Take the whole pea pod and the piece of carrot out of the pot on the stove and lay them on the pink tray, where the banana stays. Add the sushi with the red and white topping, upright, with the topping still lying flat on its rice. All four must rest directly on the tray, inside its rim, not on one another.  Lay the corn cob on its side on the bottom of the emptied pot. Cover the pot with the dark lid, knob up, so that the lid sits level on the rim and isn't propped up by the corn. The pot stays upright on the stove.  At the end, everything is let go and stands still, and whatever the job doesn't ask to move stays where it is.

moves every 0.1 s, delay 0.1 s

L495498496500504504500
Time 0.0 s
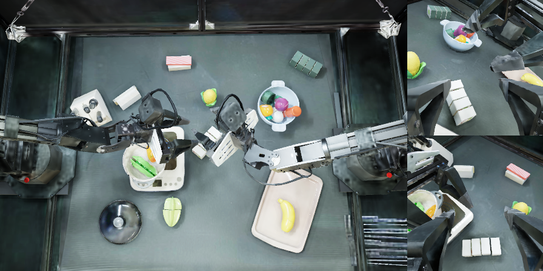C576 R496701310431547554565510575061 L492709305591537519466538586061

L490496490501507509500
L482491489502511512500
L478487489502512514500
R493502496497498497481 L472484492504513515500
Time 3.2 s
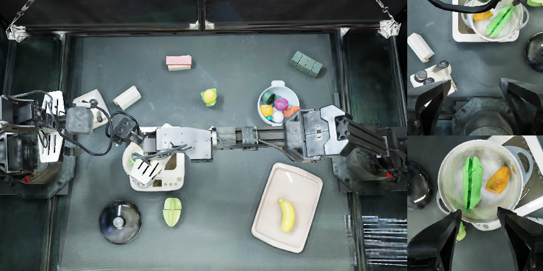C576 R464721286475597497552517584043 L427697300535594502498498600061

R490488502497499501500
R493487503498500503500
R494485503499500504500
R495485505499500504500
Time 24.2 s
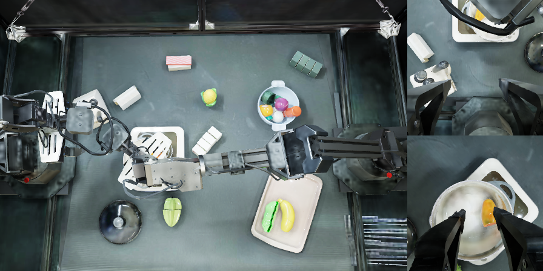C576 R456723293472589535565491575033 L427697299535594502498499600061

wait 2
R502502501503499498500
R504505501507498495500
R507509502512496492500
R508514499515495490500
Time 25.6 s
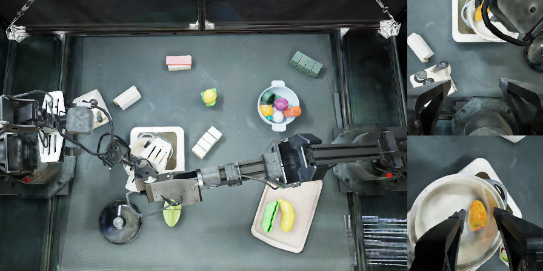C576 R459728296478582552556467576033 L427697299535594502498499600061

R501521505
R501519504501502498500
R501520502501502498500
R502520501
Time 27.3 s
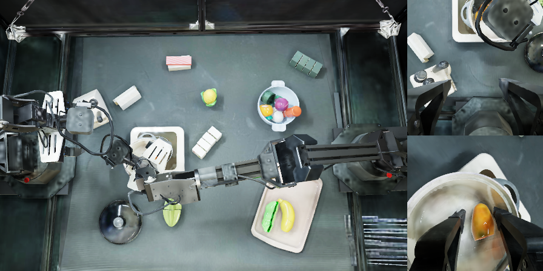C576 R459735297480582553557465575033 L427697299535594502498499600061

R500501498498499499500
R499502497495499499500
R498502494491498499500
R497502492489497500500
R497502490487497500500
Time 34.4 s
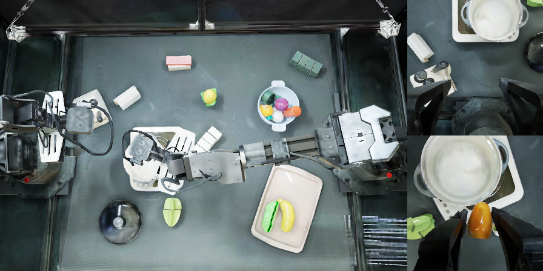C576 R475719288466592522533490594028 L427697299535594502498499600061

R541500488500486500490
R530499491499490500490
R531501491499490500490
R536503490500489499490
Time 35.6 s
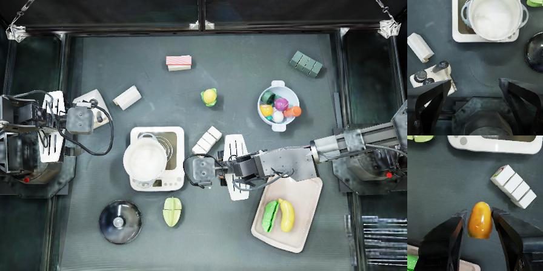C576 R507721282462592509493487599028 L427697299535594502498499600061

R544509489500486498490
R532508491499490498490
R532508491499491498490
R537510491500489498490
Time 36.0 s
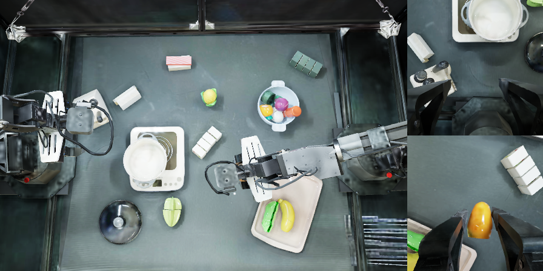C576 R519722280462592505479486597028 L427697299535594502498499600061

R544511490500487498490
R532510492500491498490
R533510492500491497490
R538512491500489497490
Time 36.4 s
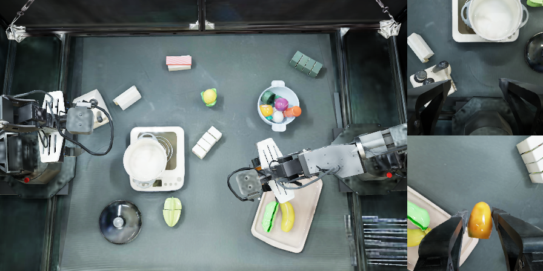C576 R531723278462593500465486593028 L427697299535594502498499600061

R545513489500486497490
R533511492500491497490
R532516493500491497490
R536523493500490496490
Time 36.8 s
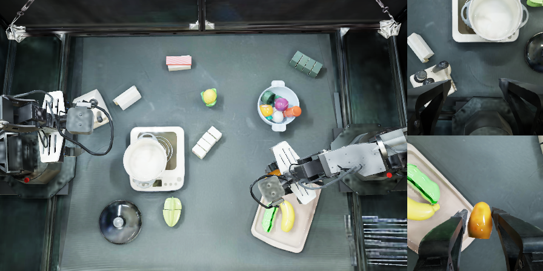C576 R541725276463593496453485587028 L427697299535594502498499600061

R534523493500490496490
R525527495500494496490
R518531497500497497490
R514531497500498497490
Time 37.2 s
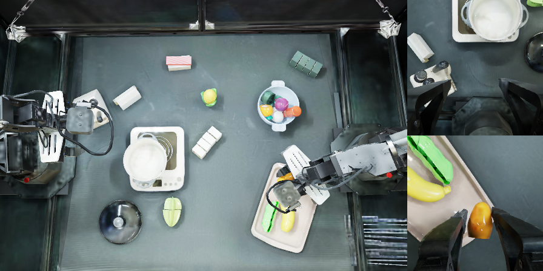C576 R550731274464593492444485581028 L427697299535594502498499600061

R512525498500498496490
R510522499501500496490
R509522500501500496490
R509522500500500496490
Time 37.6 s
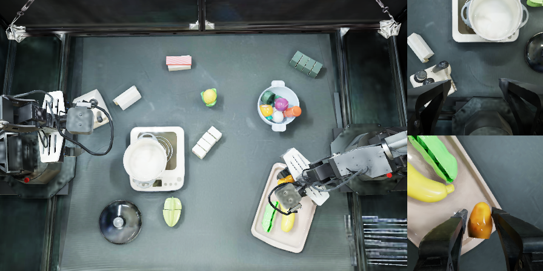C576 R552736274464593492442485580028 L427697299535594502498499600061

R509520501500501496490
R509519502500501496490
R509519502501501496490
R509519502501501496490
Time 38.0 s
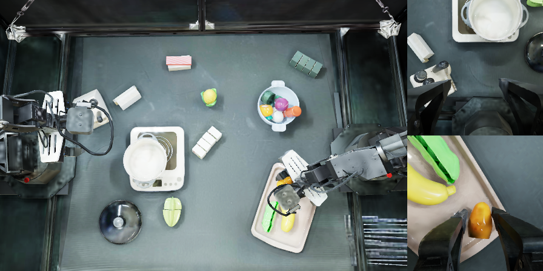C576 R552739273464593491441485580028 L427697299535594502498499600061

R509516501500501496490
R510513501500501496490
R509511502500501496490
R510511502500501496490
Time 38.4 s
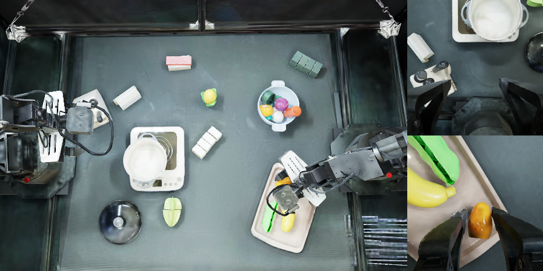C576 R551742273464593491442485580028 L427697299535594502498499600061

R509510502501501496490
R510510502501501496490
R507507502500501497490
R505505501
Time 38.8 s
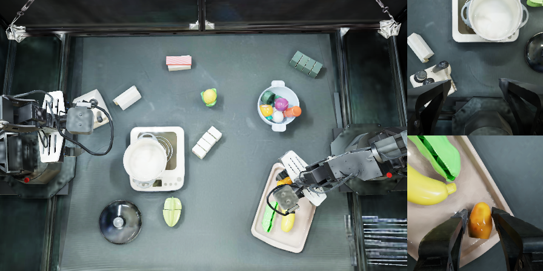C576 R553743274466594492442486580028 L427697299535594502498499600061

R502503501
hold
hold
hold
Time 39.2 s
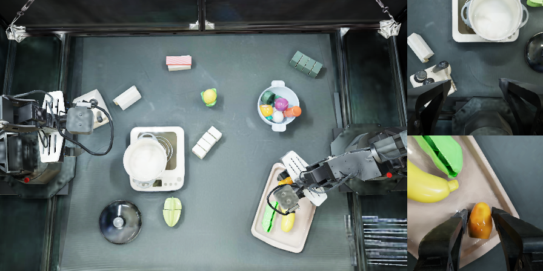C576 R554744274467594492442487580028 L427697299535594502498499600061

hold
R499499500500500500514
R500500500500500500510
R500500500500500500507
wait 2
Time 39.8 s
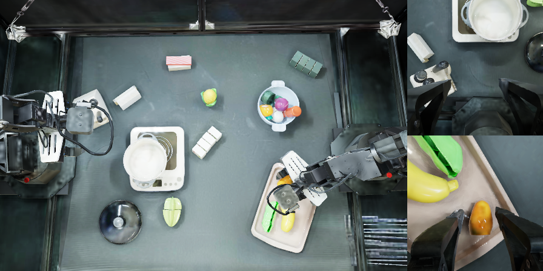C576 R554744274467594492442487580038 L427697299535594502498499600061

hold
R503485501
R505470501
R497458510500502500512
R488454518499503501512
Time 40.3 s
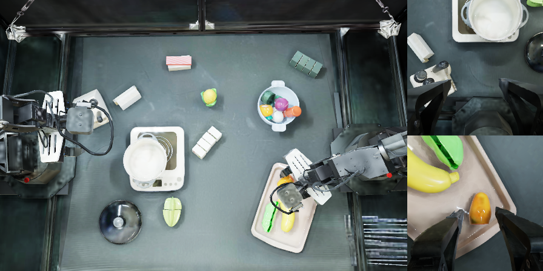C576 R556739275469595493441487580040 L427697299535594502498499600061

R479467527498506501507
R475481530498507501500
R471490531498507501500
R478493521498504501500
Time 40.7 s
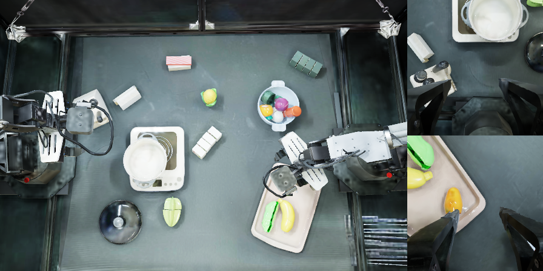C576 R551731283469595494445488582049 L427697299535594502498499600061

R478494522498505501500
R475494525498505500500
R471493531498506500500
R478494523499505501500
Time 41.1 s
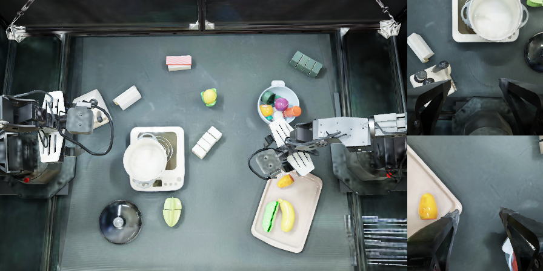C576 R544730292470595494449490585049 L427697299535594502498499600061

R478493523499504501500
R474492526499504501500
R471491533498506501500
R477491524499505501500
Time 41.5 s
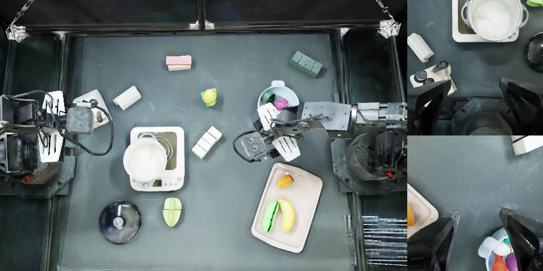C576 R536729302471595494454491589049 L427697299535594502498499600061

R478490523499504501500
R474489525499504501500
R471488532499505501500
R478489524499504501500
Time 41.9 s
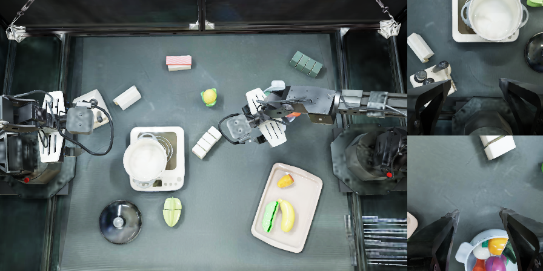C576 R528728311472596495459493591049 L427697299535594502498499600061

R478488524499504501500
R475487527499504501500
R471486533499505501500
R478488525500504502500
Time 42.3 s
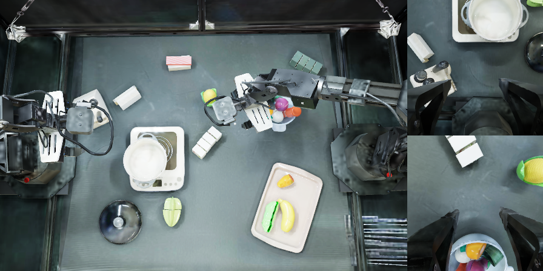C576 R521726321473596495464495593049 L427697299535594502498499600061

R478488524500504502500
R475487527500504502500
R472486533500505501500
R479487525500504501500
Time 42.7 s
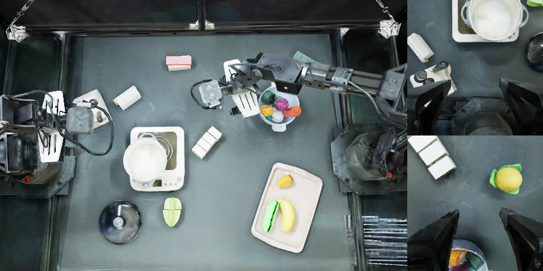C576 R514725329473596495468496595049 L427697299535594502498499600061

R478489525500505501500
R475490529500505502500
R472489534500506502500
R479489526500505502500
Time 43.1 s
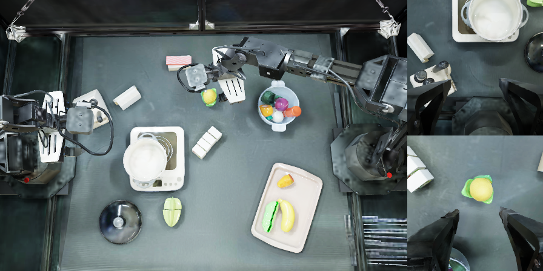C576 R506725339474596496473497596049 L427697299535594502498499600061

R479490526500505502500
R475491528500505501500
R472492534500506501500
R479490526500505502500
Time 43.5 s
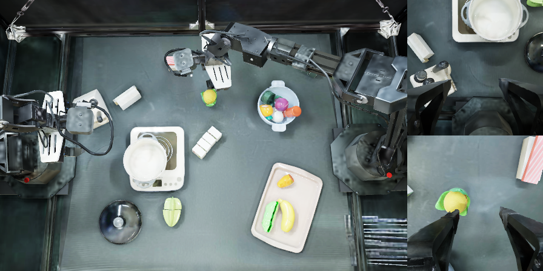C576 R499726348475597496479499598049 L427697299535594502498499600061

R479490526500504502500
R477491527500505502500
R476492528501505502500
R480491525501505502500
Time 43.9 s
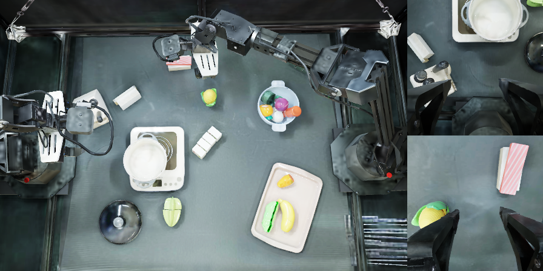C576 R493728356476597495483500599049 L427697299535594502498499600061

R485487516501503503500
R488486513501502503500
R487485513501502503500
R487485512501503503500
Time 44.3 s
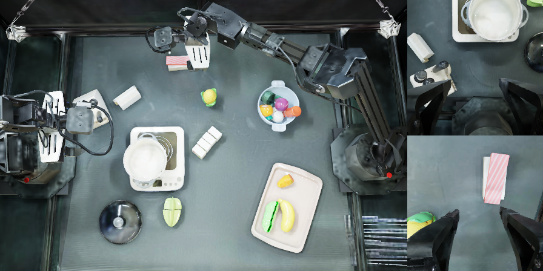C576 R488730362477597496486501599049 L427697299535594502498499600061

R490485511501503503500
R490484510502502503500
R491484510502502503500
R491484509502502503500
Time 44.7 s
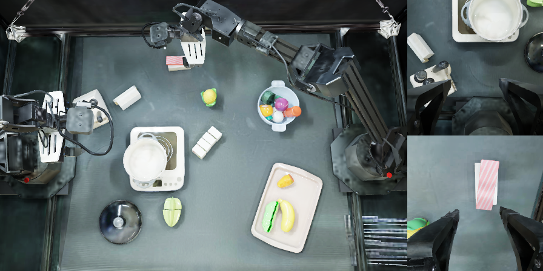C576 R486731365477597496488501599049 L427697299535594502498499600061

R491483509501502503500
R493483508501502503500
R495482506502501503500
R495481503502501503500
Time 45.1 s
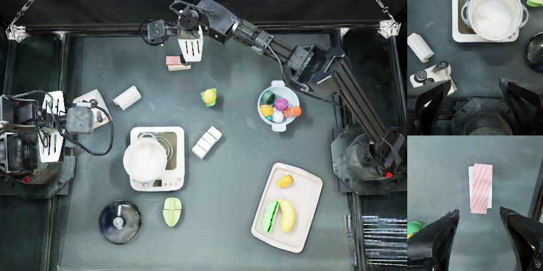C576 R484732367478597496490502599049 L427697299535594502498499600061

R495481502502501504500
R495482501502501504500
R495482501501501503500
R497482500501500503500
